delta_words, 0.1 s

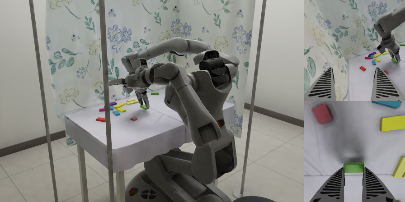R -48 719 1901, 26 94 23, -64 -1 77, 55. L -151 456 1484, -57 37 74, 82 26 50, 119. Camera 765, 0 34 94, 100 0 0

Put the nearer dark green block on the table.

R right 1 down 12 near 3 tipaway 0 close 15
